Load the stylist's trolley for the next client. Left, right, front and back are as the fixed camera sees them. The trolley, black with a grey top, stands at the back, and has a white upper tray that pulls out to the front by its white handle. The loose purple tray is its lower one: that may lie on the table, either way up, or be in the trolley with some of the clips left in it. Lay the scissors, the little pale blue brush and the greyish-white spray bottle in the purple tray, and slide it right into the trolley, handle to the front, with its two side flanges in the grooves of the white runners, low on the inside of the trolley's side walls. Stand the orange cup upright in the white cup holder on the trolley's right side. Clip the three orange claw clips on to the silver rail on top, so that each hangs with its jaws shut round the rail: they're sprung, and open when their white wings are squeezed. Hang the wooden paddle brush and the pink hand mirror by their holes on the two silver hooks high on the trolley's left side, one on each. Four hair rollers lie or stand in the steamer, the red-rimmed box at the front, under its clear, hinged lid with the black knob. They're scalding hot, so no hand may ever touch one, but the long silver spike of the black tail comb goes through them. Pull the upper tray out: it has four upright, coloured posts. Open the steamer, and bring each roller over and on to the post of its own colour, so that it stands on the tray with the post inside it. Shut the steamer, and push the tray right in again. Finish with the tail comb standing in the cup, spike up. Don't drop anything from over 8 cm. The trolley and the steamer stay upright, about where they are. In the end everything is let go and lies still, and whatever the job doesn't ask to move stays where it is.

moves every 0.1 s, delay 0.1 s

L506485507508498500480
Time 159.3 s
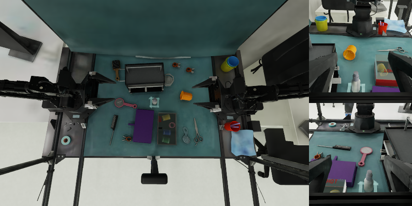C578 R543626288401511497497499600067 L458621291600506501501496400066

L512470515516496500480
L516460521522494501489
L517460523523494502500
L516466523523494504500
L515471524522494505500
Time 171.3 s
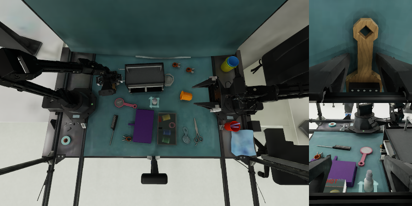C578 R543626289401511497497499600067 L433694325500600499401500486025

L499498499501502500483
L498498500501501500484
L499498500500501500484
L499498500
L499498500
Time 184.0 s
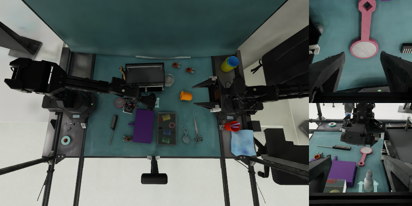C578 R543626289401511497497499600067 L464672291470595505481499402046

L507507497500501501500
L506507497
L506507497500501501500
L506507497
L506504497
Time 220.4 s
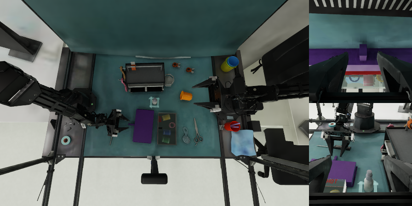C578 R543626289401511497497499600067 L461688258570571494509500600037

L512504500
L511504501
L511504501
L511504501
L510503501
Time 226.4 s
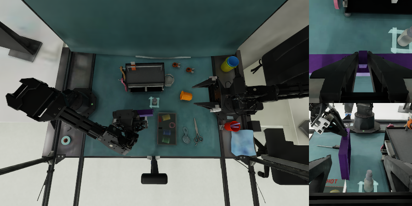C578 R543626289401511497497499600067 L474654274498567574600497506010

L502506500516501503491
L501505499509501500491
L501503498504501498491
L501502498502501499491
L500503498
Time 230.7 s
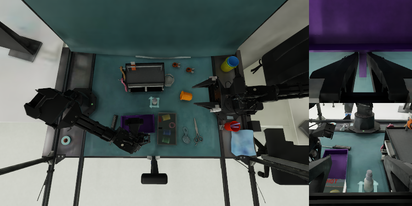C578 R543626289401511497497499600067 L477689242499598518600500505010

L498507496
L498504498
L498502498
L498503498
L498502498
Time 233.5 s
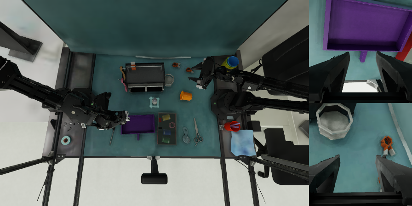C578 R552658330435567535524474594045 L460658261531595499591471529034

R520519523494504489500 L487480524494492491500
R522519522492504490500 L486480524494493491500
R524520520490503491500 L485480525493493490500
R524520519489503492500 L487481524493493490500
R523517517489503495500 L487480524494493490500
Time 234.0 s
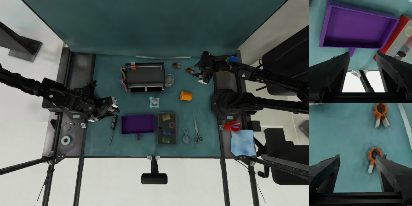C578 R562668340450581530522479595045 L452649271546589493582461542034

R521514515489502497500 L486482523494493492500
R519511513490502499500 L488484521495494493500
R514508509492501500500 L491489516496495495500
R511505507493501501500 L497495509498497497500
R509503506494500502500 L500499504
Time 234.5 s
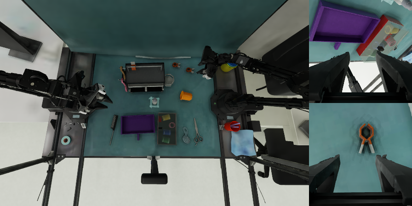C578 R571675346455587518523492597045 L447641280557581491572455553034

R508502506496500503500 L502502501
R507501505496501503500 L503502501
R506501504497501503500 L503502501
R505501503497500503500 L503502501
R505500503497500502500 L502501501
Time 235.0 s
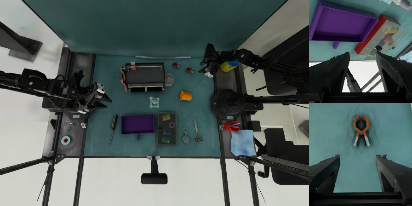C578 R575677348453587513523498597045 L446641280558581491571454553034

R505500503497500502500 L502501501
R503499502498500502500
R501498502
R499497500
R498497499
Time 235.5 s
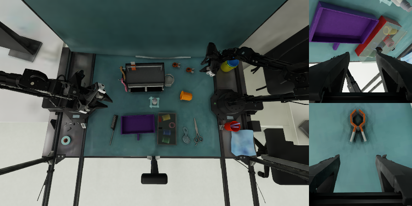C578 R577678350452587510523501597045 L447641280558581491572455553034

R498497499
R498497499
R499497499
R499497500
R500498500
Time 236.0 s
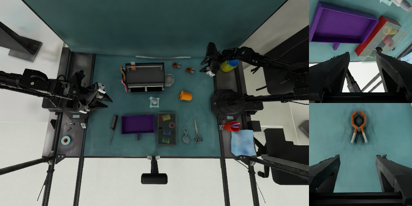C578 R576678349451587510523502597045 L447641280558581491572455553034

hold
hold
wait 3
R495510501
R489520502
R486526501
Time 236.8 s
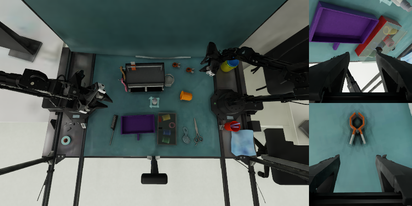C578 R575679351451586511524501597045 L447641280558581491572455553034

R487526498
R490523497499499499500
R494517495
R495514494
R495513495
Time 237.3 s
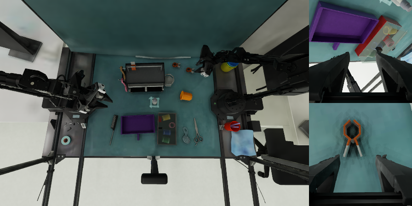C578 R571686353451586513523499597045 L447641280558581491572455553034

R495513494
R495512494
R495512495
R495513494
R495512495
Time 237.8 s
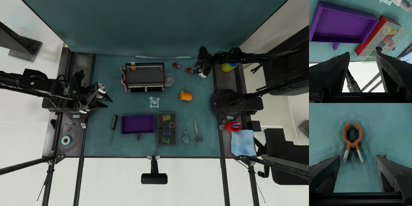C578 R569690353451586512524499597045 L447641280558581491572455553034

R497508495
R499505495
R499504495
R499504496
R499504495
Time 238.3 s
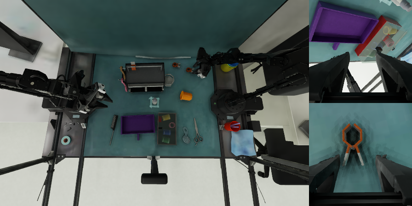C578 R568692353451586512524500597045 L447641280558581491572455553034

R499503495
R500503496
R500503496
R500501497
R501501498
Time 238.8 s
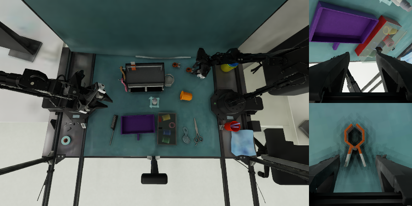C578 R568692352451587511523500597045 L447641280558581491572455553034

R501501498
hold
hold
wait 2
R500500500500500500460
R500500500500500500460
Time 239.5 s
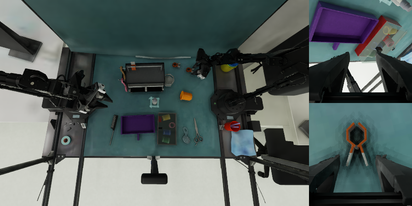C578 R568693351452587511523501597038 L447641280558581491572455553034

R500500500500500500470
R500500500500500500489
R500500500500500500490
R500499501500500500490
R498483500500501500490
R496467501500502501490
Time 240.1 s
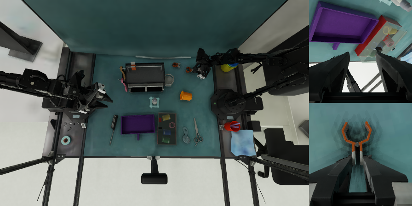C578 R568692351452587510523501597012 L447641280558581491572455553034

R487458500499508504490
R478457500497513507490
R473462499495516509490
R472466499494517510490
R472468499493517510490
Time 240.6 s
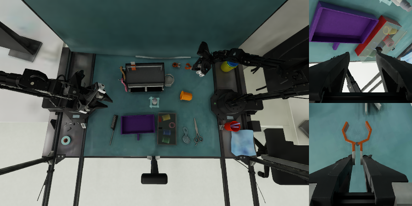C578 R562678348447584512541513590012 L447641280558581491572455553034

R471468500493518510490
R472468500492517510490
R472468500492516510490
R473469500491516511490
R472470500490516511490
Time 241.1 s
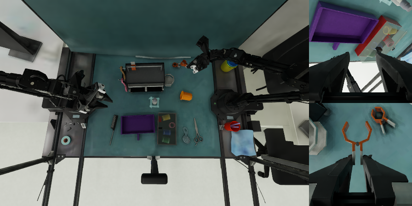C578 R551668346440579513561534572012 L447641280558581491572455553034

R472471500489516510490
R472470500489515510490
R473471499489515510490
R474471500488515510490
R474471500488514510490
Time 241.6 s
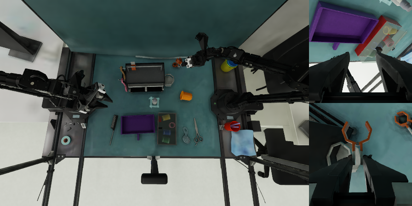C578 R541659343434574512571556544011 L447641280558581491572455553034

R474472500488514509490
R474473499487514509490
R474475499486513509490
R474476500486513508490
R474477499485514508490
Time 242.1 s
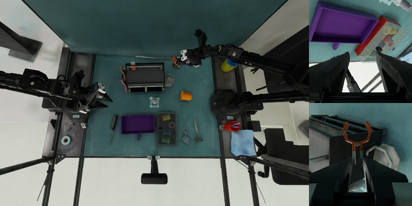C578 R531651341428569510570571511011 L447641280558581491572455553034

R474478498485513507490
R475478498486512507490
R475479499486512507490
R475479499485512507490
R475478499484512507490
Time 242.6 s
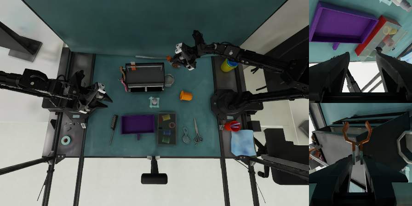C578 R521644339424565507562575476011 L447641280558581491572455553034

R475479499484512507490
R475479499484512507490
R475479498484512506490
R475480498484512506490
R475480498484511506490
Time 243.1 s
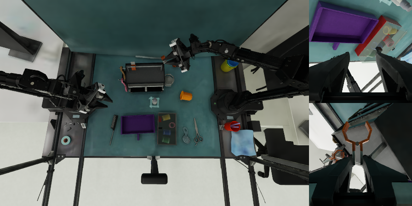C578 R512639337421561504549566443011 L447641280558581491572455553034

R476480499484511506490
R476480498483512506490
R476481497483511505490
R476480497483511505490
R477481497483511505490
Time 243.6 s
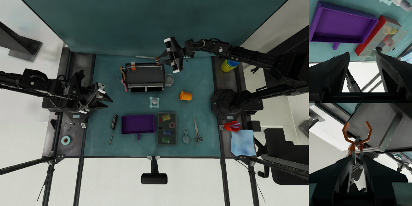C578 R503635335419558501533547418011 L447641280558581491572455553034

R477481498483511505490
R477482498483511505490
R476481498483511505490
R476482494482510505490
R475482491482509505490
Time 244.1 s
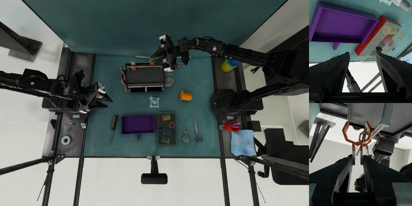C578 R495631335417555500514520403012 L447641280558581491572455553034

R477490489484507505490
R481499488488504503490
R485503489491503503490
R489504488495500502490
R492506486497498501490
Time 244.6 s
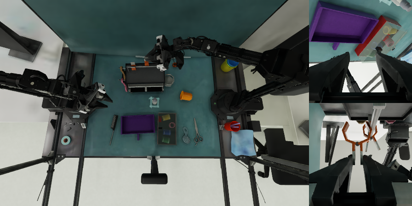C578 R489631336414551500501501400011 L447641280558581491572455553034

R494508484499497500490
R495510485
R495511484499497500490
R495508484499497500490
R495502487
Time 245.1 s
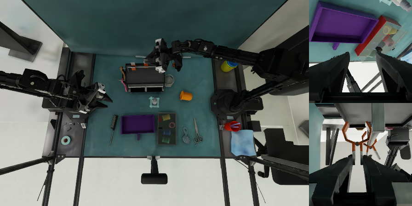C578 R488636335414552499501499400011 L447641280558581491572455553034

R496497489
R498496495
R498495495
R498495495
R498495495
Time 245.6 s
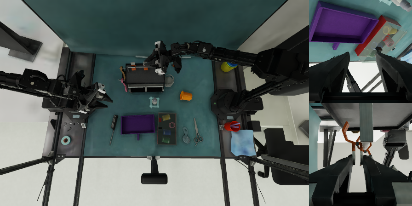C578 R488637333414552498502498400011 L447641280558581491572455553034

R498494495
R498496495
R498495495
R498495496
R498496495
R498496495
R498496496
R499496497
R499496497
R499497499
R500497500
R500498500
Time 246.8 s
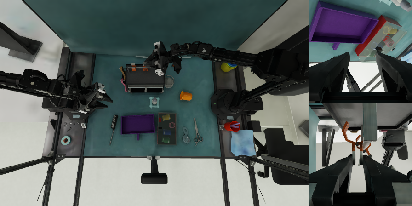C578 R488637332414552497503499400011 L447641280558581491572455553034

R500497500
R500497500
R500497500
R499496507
R499494515
R500485519
R500477522500503501490
R500467523500504502490
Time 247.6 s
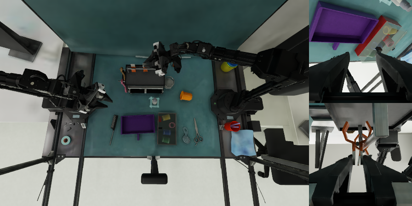C578 R487635330416553493508498400011 L447641280558581491572455553034

R501461523501505503490
R503471509501504502490
R503483501502503501490
R503493501501503501490
R502498505501504501490
